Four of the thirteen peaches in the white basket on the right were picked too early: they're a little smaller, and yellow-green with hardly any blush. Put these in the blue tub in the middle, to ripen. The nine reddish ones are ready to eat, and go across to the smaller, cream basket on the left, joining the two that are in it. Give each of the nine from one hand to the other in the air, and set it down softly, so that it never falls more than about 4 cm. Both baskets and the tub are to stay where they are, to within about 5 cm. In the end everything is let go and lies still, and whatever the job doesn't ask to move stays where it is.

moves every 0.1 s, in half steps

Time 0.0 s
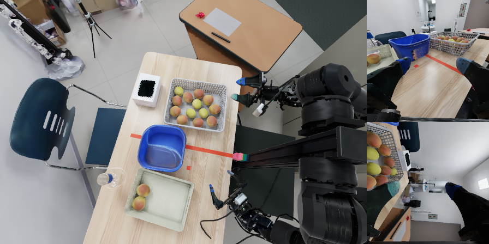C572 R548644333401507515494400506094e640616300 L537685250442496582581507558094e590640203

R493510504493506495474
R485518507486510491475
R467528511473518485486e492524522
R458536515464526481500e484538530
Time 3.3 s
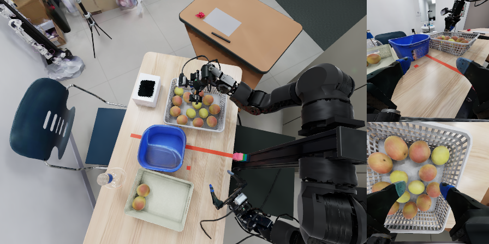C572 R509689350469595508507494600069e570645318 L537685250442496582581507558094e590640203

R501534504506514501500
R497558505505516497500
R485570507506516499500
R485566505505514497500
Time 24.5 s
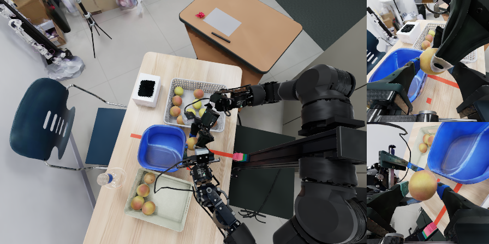C572 R509666280453553430475568569062e585645330 L510664283481538590598511516050e549628195

R514492520506504499520 L488508482493502504469
R525490544513510495500 L472510461485500507490
R540506580527516493500 L449520427473498516490
R554526605537522491500 L433530401464500522490
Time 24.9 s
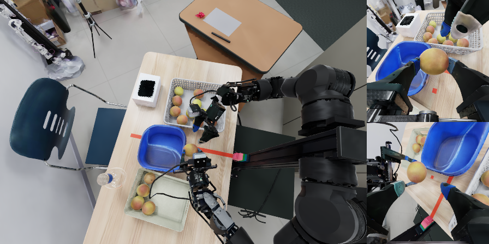C572 R514665291449562441483560578073e591643334 L506669275481549585598518511049e549625194

R556546617540526488489e576474532 L425536389458498523490
R556554615538526488489e572474522 L425536389456498525490
R554560616538526488494 L429536392456498525490
R552564616540526488500 L431536391456498523490
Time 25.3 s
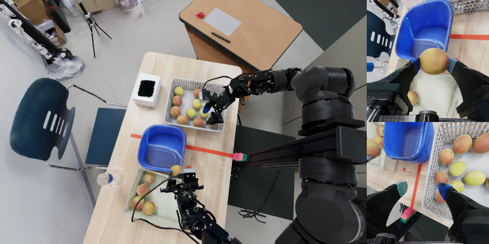C572 R523676314445578471502536593064e604637340 L492678253471569566593537503049e547621192

R548564607536524489500 L437532400459500520490
R547562601535522489500 L441530408463500520490
R538548576527518491500 L456520435475500515490
R527532552517512493500 L472512461484500511490
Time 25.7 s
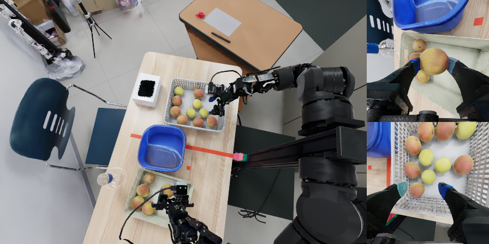C572 R530685330447584494516517597064e610634341 L483684236463579548588546493049e545619192

R514516528507506496500 L485500487495500507490
R509510516505504497500 L491496498
R506504509 L494496499
R507504505 L496496499
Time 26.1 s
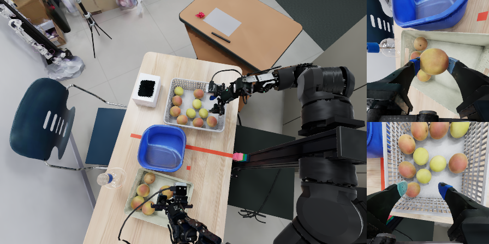C572 R531686333447585497518514597064e611633341 L482685236462579547588547492049e545619193

R507504505 L496494501
R507504505 L496494499
R503502504 L496496499
hold
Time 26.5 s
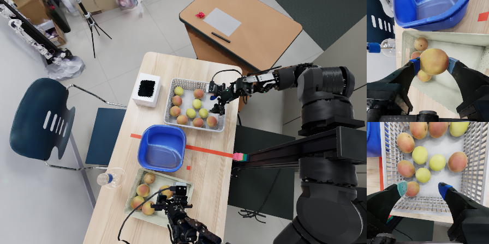C572 R532687333448585498518514597064e611633341 L482684236461579548588548492049e545620193

hold
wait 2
R493522497 L491520508
R487542495 L481538518
R480562490 L477558529
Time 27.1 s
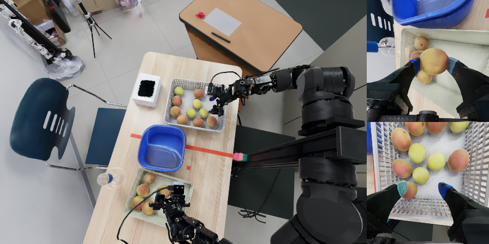C572 R531692334448586499519512598064e609635340 L479689237460579547587548493049e542622197

R475570489 L473566540
R480564490 L475560540
R482554489 L479548537
R484534493 L486530529
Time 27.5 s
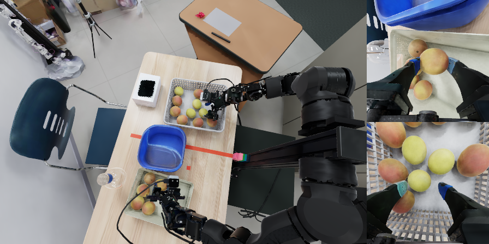C572 R527704332448586499519513597064e604640336 L474700242461579547587548493049e537628209

R491522494 L492520520
R494512499498500500460 L496510513500500500514
R495508497498500500460 L497506507500500498513
R495504495498500500469 L499504504500500498510
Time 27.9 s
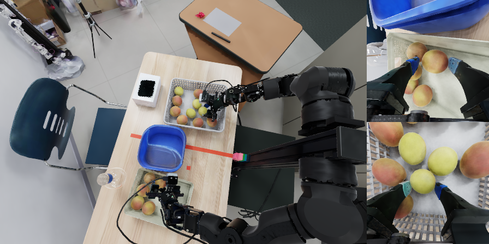C572 R526706332448586499519513597046e603641335 L473702244461579547587548493060e535629213

R497502495498500500473 Le505508505
R492476489500498502473 L508492498502498498500e515506483
R489450486500494502473 L513482493505494497500
R466414462500486508490 L523470481507490493500
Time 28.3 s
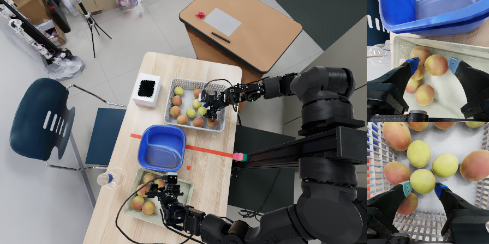C572 R525702331448586498517512598046e603640336 L473699245460578549587549494061e537630211

R450398445502484510490 L528462468506484489500
R425402419501480514490e452518485 L536446464508480488516
R409412404502476518490e429526471 L542438463510478488516
R406432388499478516490 L548438466512478487510
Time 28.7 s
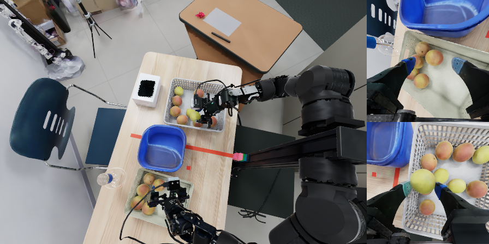C572 R512684315444582493502510599046e592643333 L479685240458576549590542512076e545625197

R404444389501478514490 L551442469511476485500e544454436
R402460389500478512490 L553450477511478484500e538450445
R401474391500478512490 L551454480509480486500
R398502400502478512490 L547462489508482488500
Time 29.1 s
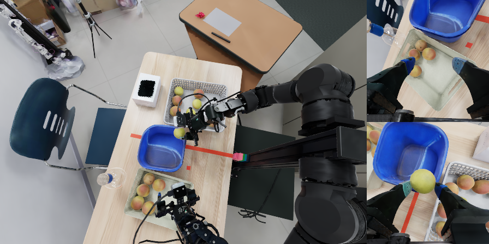C572 R496678297440578486489509599046e576645325 L486675238457575550590533528077e552618187

R396526411504476511490 L546468495506484489500
R416556439504480507490 L543476500506486489500
R434572464504484507490 L537482503506488491500
R459576488503488504490 L531488502504490491500
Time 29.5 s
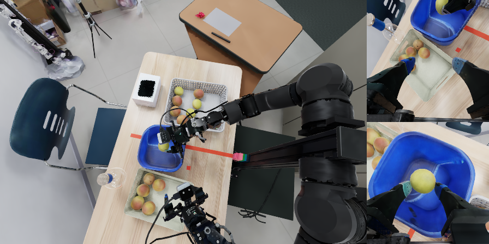C572 R477690284436573478473506596046e560640313 L494668239456574550588525541077e557613183

R473568497502492502490 L529492502502492491500
R480544500 L520494500501494494500
R487528496502496500490 L518498500
R491510494 L512502500
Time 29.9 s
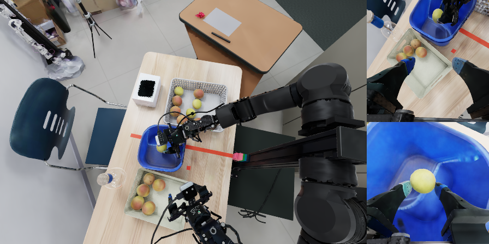C572 R474699284436573477471505595046e554636308 L496666240456575550587522544077e559610182

R495500495 L508504498
R495494495 L505504497
R495492493 L504504497
R495492493 L504504497
R495492493 L504504497
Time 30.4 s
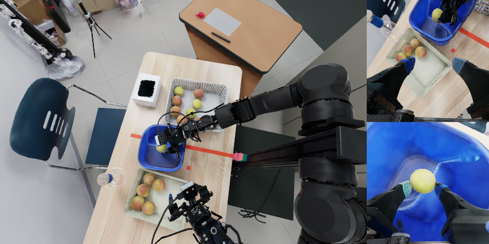C572 R474699285436573477470504595046e553635307 L497666240456575549587522544077e559610182

R496494493 L504502499
R499498494
R500498498
hold
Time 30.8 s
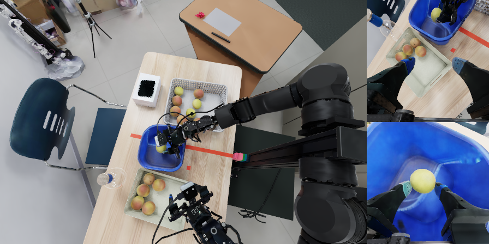C572 R474699284436573476470504595046e553635307 L497666239456575549587522544077e559610182

hold
R500498500500500500514
R500498500500500500508
R508478500502498498505
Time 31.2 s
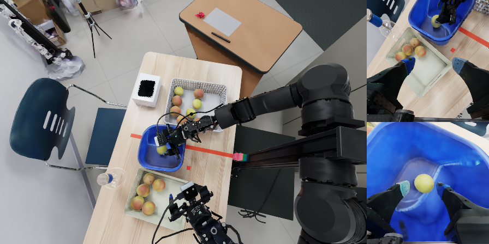C572 R473697283436573476469504595054e554636308 L497666240456575549587522544077e559610182

R518460500505496495500
R538428515511494492500
R560412527515490485500
R573422559519488484500
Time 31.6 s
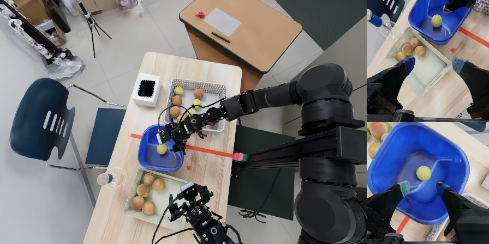C572 R482683288445581480464498593054e560639318 L497666240456575549587522544077e559610182

R579444580521486482500e538496586
R584480602522488479500e542490585
R581494608521486482500
R581510610520488480509
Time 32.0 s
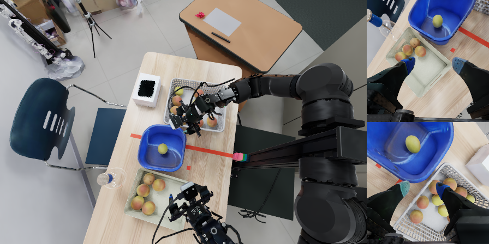C572 R498679308459590488454490588056e569637334 L497666240456575549587522544077e559610182

R577516617520490480509
R574524616518490480505
R575528618520492480500
R568526607519492482500
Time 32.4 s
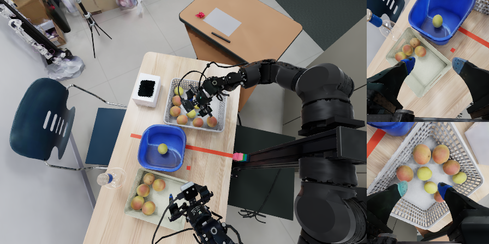C572 R513683331472596499445485582062e578632346 L497666240456575549587522544077e559610182

R562524596515492485500
R545518571510496490500
R533514551506500491500
R515506525
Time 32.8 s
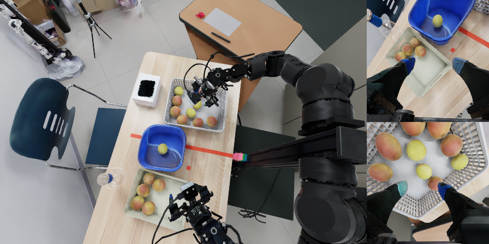C572 R520686342478598504441484579062e583629350 L497666240456575549587522544077e559610182

R509502513
R503502504
R503502504
R503502504
R503502504
R503502504
R503500504
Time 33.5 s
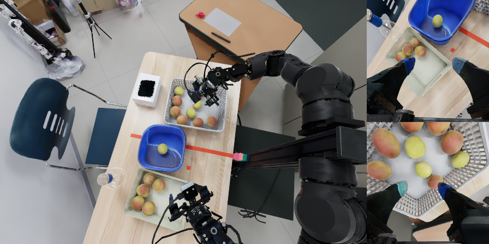C572 R521686343479598504441484579062e584628351 L497666240456575549587522544077e559610182

hold
hold
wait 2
R496520499
R491542496
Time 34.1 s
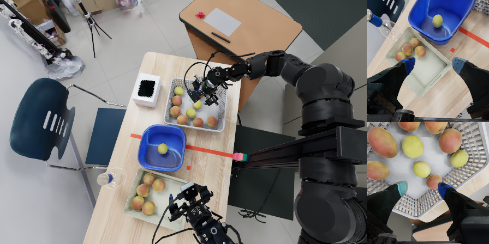C572 R520688345479598505442483580062e583629350 L497666240456575549587522544077e559610182

R489564494
R488574492
R491566498
R489552498
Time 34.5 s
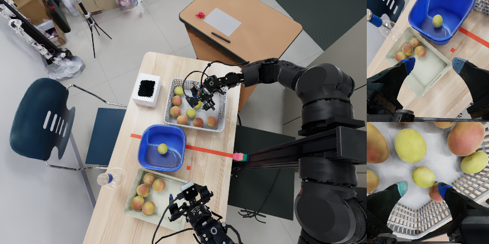C572 R519702344480598505442484580062e580633346 L497666240456575549587522544077e559610182

R489534498
R493522497
R495510497502498502460
R495504495500498502460
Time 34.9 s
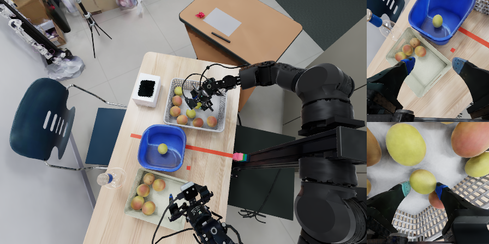C572 R518706344480598505442484580048e578634344 L497666240456575549587522544077e559610182

R495502495500498500470
R495500495500498500472
R491476485496500501472
R484450479493504504472
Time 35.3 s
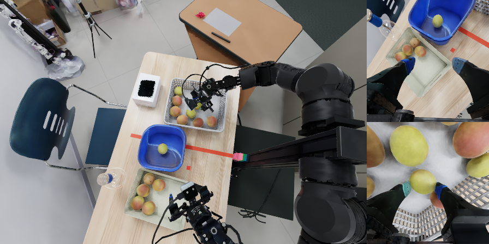C572 R518704342481598503442486581047e578634344 L497666240456575549587522544077e559610182

R461418449485508509490
R452402432482514510490
R437406400476514515490
R432418383475516515490
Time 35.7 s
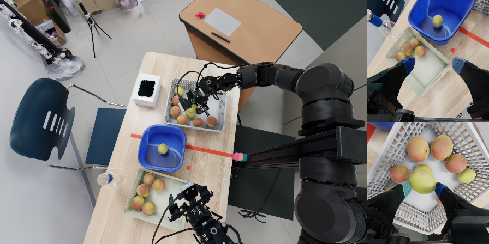C572 R510688328475597493453494588047e575635342 L497666240456575549587522544077e559610182

R435436368472514514490
R435444368474516513490
R437460368474516511490
R436472366474516511490
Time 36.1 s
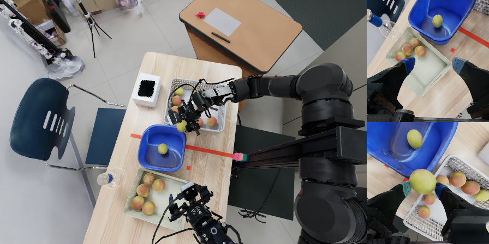C572 R497679302466592479464508593047e565638330 L497666240456575549587522544077e559610182

R438504374474518511490
R439526378472518512490
R452556405477516507490
R459572427480514504490
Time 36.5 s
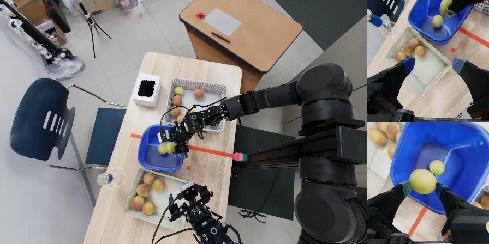C572 R486686279455583468475523594047e559640315 L497666240456575549587522544077e559610182

R473576456486510503490
R482568471490508502490
R485546489494506501490
R488528492
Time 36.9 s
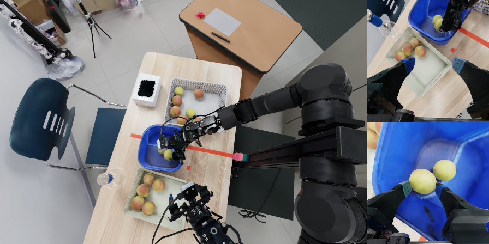C572 R483699274453581465479528594047e556638307 L497666240456575549587522544077e559610182

R489510494
R493498495
R495494497
R495494497
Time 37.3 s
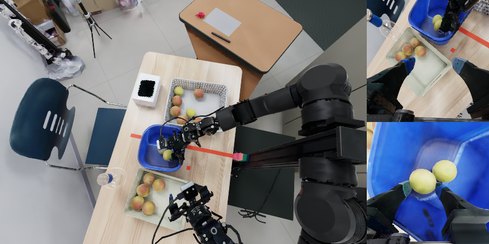C572 R482700274453581465480528594047e554636306 L497666240456575549587522544077e559610182

R495494497
R495494497
R495494497
R497496496
R498496498
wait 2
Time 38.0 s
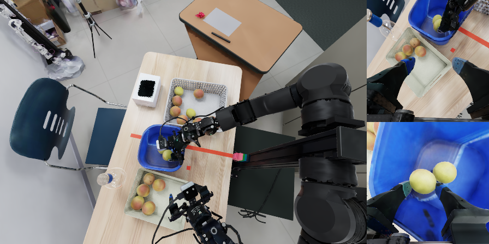C572 R482700274452581465480529594047e554636306 L497666240456575549587522544077e559610182

R500498500498502500514
R500498500498502500508
R508478509502504498505
R516458517503506495500
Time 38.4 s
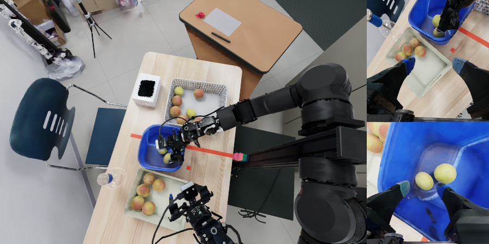C572 R482696274452581466481529594055e556637308 L497666240456575549587522544077e559610182

R528428539503510495500
R543412561506514491500
R555426589508518490500e544512585
R562446604508518490500e548504588
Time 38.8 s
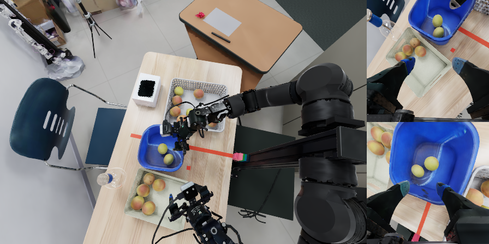C572 R491680288455586475494525597054e564641320 L497666240456575549587522544077e559610182

R575484620511518485500
R575502618507520486500
R571520622507520486508
R571530622509518486508
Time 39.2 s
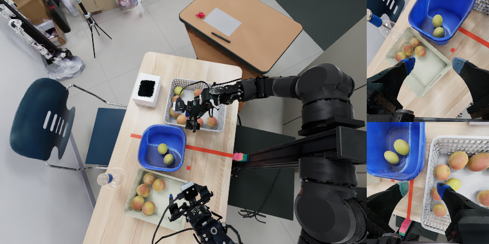C572 R504681312460591485509520598059e575641334 L497666240456575549587522544077e559610182

R568534613509516486505
R562532604508516488500
R546524575504512491500
R533518551505508493500
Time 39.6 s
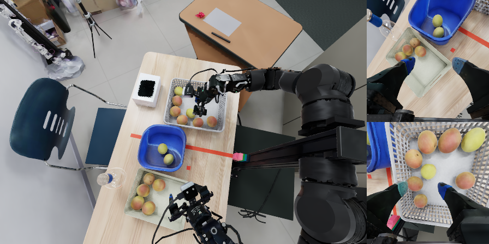C572 R514685330466594493519515597062e584638341 L497666240456575549587522544077e559610182

R517510523
R511508512
R507504505
R507504505
R507504505
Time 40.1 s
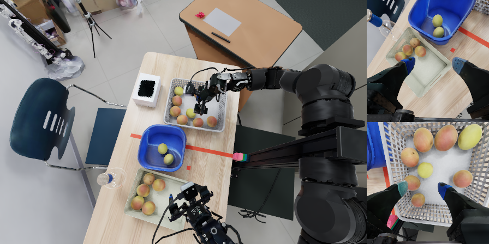C572 R515686331466594494520514597062e585638341 L497666240456575549587522544077e559610182

R505504505
R502502502
R502502502
hold
R494522499
R485542497
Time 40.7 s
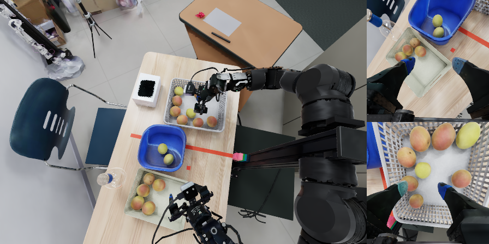C572 R515689333467594495521513597062e585638341 L497666240456575549587522544077e559610182

R482564489
R475570487
R478564490
R482554491
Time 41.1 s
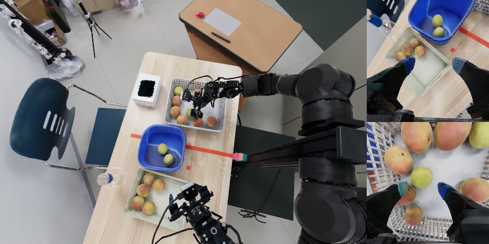C572 R511702331467594494521513597062e581641336 L497666240456575549587522544077e559610182

R486534493
R491522494
R491510494500498502460
R493504493500498500460
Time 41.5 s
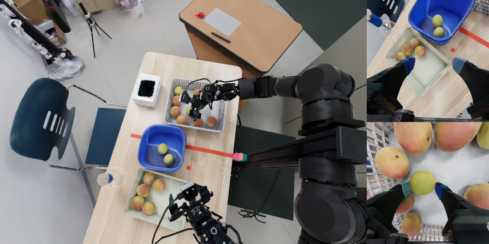C572 R510706331467594494521513597047e578642334 L497666240456575549587522544077e559610182

R497502495500498500470
R497500495500498500473
R494476491500496500473
R493452487502496500473
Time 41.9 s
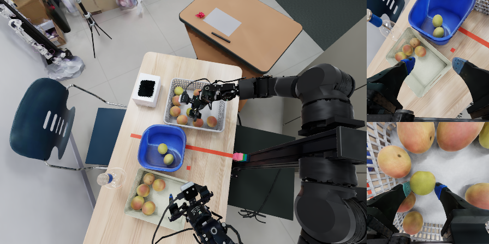C572 R510704330468595494521513597046e578641334 L497666240456575549587522544077e559610182

R478410474503494504490
R473384465505492505490
R456384431508490509490e465494491
R449398408508490509490e445496472
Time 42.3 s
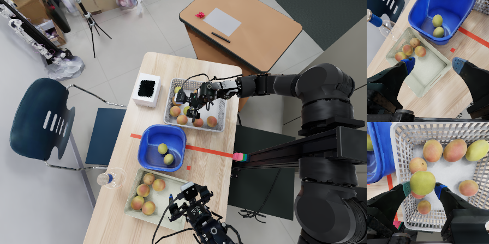C572 R505685322468595498517508598046e574640334 L497666240456575549587522544077e559610182

R448436374504488507490
R447462368505488507490
R451496367505490503490
R451518377507490503490
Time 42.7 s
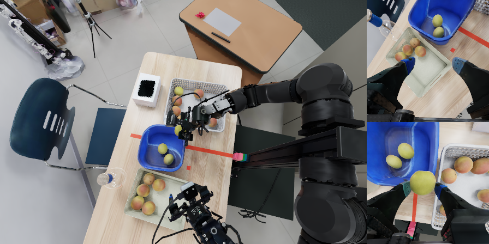C572 R495680296465594499510505599046e561639321 L497666240456575549587522544077e559610182

R459546408507492503490
R464564434506494501490
R477570468506496499490
R485564487506496499490
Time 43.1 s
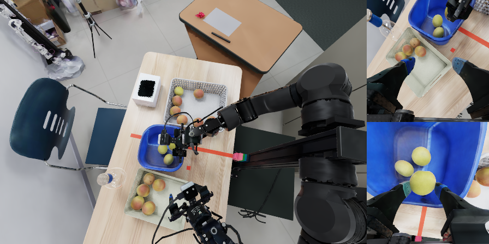C572 R489693285464593501506501600046e556638308 L497666240456575549587522544077e559610182

R491544498
R494530499
R491508498
R494498499
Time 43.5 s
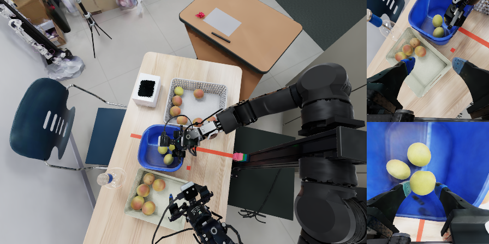C572 R489699285465594502506500600046e554636305 L497666240456575549587522544077e559610182

R495494497
R495494497
R495494497
R495496497
R495496497
R497496496
hold
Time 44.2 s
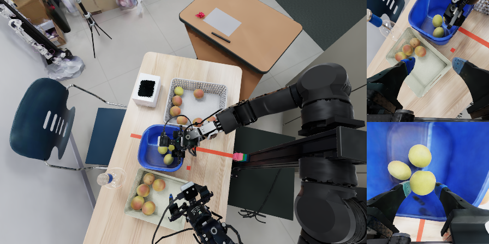C572 R488698285464593502506500600046e554636305 L497666240456575549587522544077e559610182

hold
hold
R500498500500500500514
R500496500500500500509
R504476499500492500506
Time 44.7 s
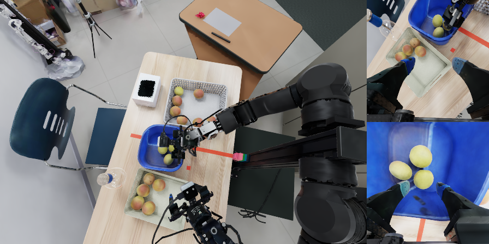C572 R488697284464593501504501600054e554636306 L497666240456575549587522544077e559610182

R508456500500484498500
R519428513500468498500
R531410520499456496500
R542424538499448496500e513488597
